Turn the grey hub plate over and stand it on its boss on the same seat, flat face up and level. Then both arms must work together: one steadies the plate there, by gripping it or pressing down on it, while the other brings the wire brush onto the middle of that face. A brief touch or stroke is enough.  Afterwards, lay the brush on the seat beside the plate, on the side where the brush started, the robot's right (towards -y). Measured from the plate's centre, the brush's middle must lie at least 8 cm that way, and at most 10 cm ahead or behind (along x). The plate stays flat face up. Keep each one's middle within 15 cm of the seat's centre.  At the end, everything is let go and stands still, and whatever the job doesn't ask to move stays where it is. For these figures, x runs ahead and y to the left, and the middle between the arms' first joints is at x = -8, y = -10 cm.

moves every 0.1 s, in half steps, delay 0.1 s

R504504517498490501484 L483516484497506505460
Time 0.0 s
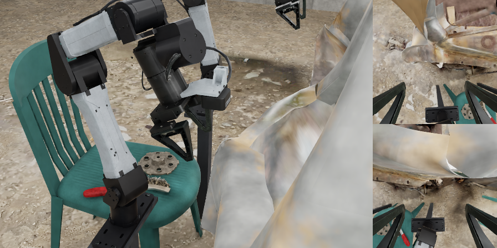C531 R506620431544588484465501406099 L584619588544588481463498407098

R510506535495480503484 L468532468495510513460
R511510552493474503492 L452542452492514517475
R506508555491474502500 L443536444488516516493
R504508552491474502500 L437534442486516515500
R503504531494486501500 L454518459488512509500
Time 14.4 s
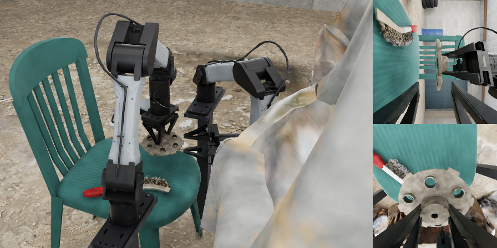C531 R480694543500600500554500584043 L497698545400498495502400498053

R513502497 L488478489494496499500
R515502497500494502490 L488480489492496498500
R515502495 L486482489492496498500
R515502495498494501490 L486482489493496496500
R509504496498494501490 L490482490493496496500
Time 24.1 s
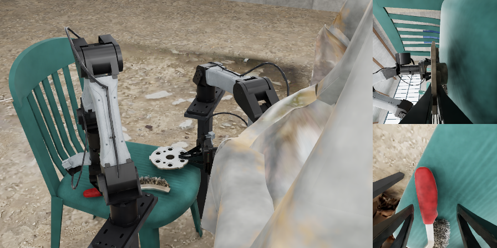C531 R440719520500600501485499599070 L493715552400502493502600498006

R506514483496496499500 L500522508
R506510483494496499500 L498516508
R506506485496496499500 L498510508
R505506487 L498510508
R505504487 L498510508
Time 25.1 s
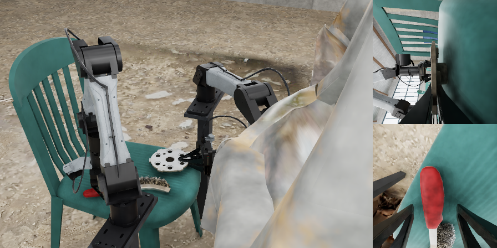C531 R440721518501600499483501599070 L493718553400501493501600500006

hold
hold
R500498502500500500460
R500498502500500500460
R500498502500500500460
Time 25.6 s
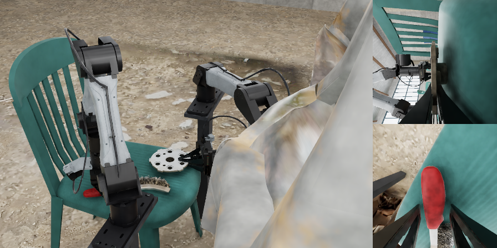C531 R440722518501600499483501599040 L493718553400501493501600500006

R500498502500500500469
R500498502500500500470
R500498502500500500471
R500498502500500500471
R498476500495500503490 L500504500
R497454497488500506490 L500506500
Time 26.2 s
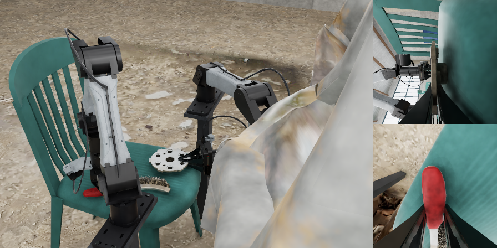C531 R441721517501600498483502598031 L493718553400501493501600499006

R495426513483502510490 L500506502
R491406541486502515490 L500504502
R491412555492502517490 L500504502
R502432570488500518490 L500504500
R513446579482500516490 L500504500
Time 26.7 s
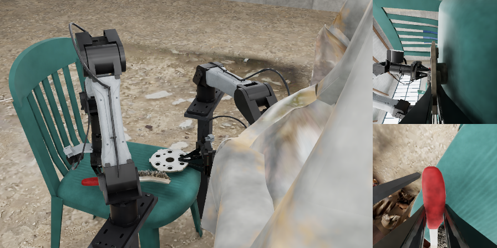C531 R441710515498598479483520597031 L493718553400501493501600499006

R513466575484500515490 L500504500
R518478572480498514490
R519476568476498513490
R519482570481498512490
R520490566483498512490
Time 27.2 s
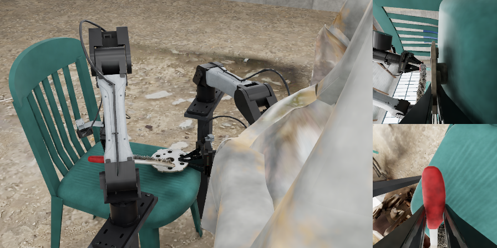C531 R444701528490592461483537591031 L493718553400501492501600500006

R516498555483498512490
R515504549485500511490
R515506540488500509490
R511502531492500506490
R508508520
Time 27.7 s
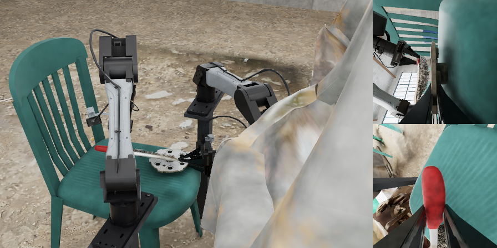C531 R447700539484584448479548585031 L493718553400501492501600500006

R506514510
R505516505
R507520506
R507522506
R507520506
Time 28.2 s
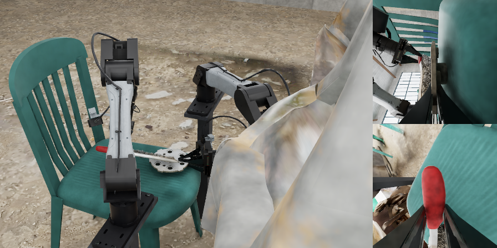C531 R448702540483584448478548585031 L493718553400501492501600500006

R505516503
R507516504
R507516504
R507516504
R507516504
R507514504
R507510504
R507504506
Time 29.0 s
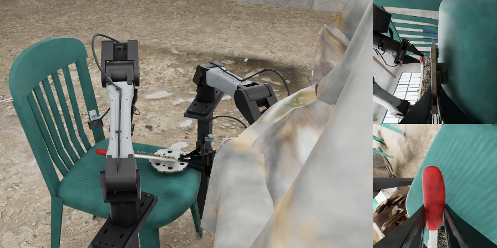C531 R448704540483583447478549584031 L493718553400501492501600500006

R505498505
R501496502
R500496500
R498496500
R498496500
R498496500
R498496500
R498496500
R500496500
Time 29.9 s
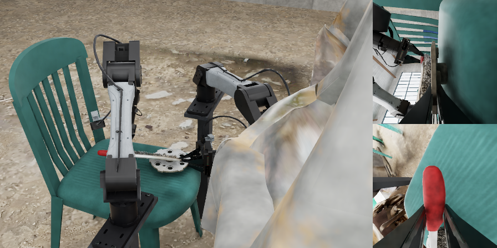C531 R449705541483583448479549585031 L493718553400501492501600500006

R500496500
R500496500
R494496501 L500504502
R488498499 L500506502
R488498499 L500506502
R482498498 L500506502
R476498498 L500506502
R478498499 L500506502
R482498500 L500506502
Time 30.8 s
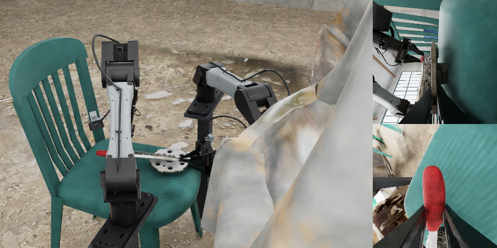C531 R447705541484583447478549584031 L493718553400500492500600501006

R488498499 L500506502
R489498502 L500506502
R490498500 L500506502
R492498500 L500506502
R494498499 L500506502
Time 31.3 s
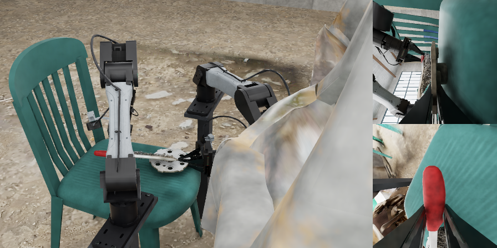C531 R446705541483583448479549585031 L493718553400500492500600501006

L500506502
L500506502
L500506502
L500506502
L500506502
L500506502
L500506502
R499486496505504497490 L500506502
R498476491512508494490 L500506502
R496474483519516490490 L500506502
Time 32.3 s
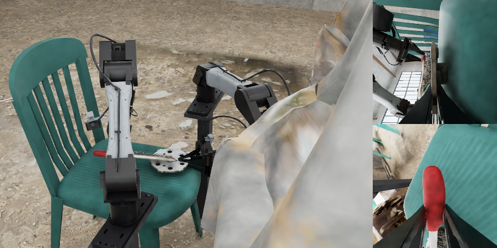C531 R445705540483584449480548586031 L493718553400500492500600501006

R497476477528520484490 L500506502
R501490467529524480490 L500506502
R505504460528526478490 L500506502
R514518456526528477490 L500506502
R519522455524530475490 L500506502
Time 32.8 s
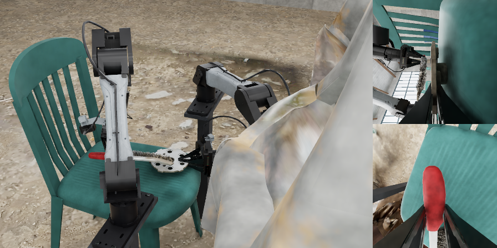C531 R443705535483595472493527596031 L493718553400500492500600501006

R522524458526530475490 L500506502
R523526464527530473490 L500506502
R522534474522526476490 L500506502
R522538485515522479490 L500506502
R520540492510518482490 L500506502
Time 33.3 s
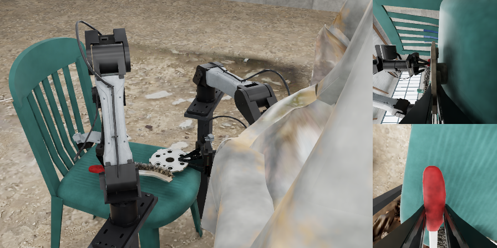C531 R443711528490599493511508599031 L493718553400500492500600501006

R519534496508514483490 L500506502
R517528496505512487490 L500506502
R518528494501508488490 L500506502
R518528492496506489490 L500506502
R516532491496502491490 L500506502
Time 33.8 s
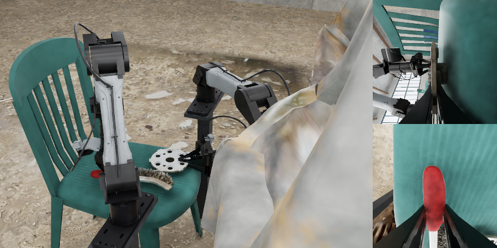C531 R444715528493600501518500598031 L493718553400500492500600501006

R517536490494502490490 L500506502
R515536489494502490490 L500506502
R515532489494502490490 L500506502
R515526489496502491490 L500506502
R515520489496500491490 L500506502
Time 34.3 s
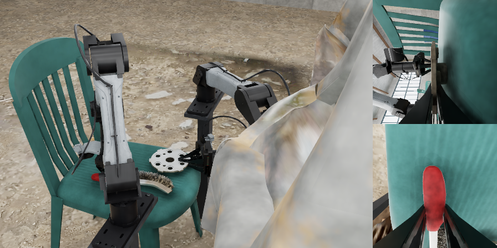C531 R444719528494600501518500598031 L493718553400500492500600501006

R515520489494500490490 L500506502
R517518490494500490490 L500506502
R514518491494500492490 L500506502
R512512494497500493490 L500506502
R508506500 L500506502
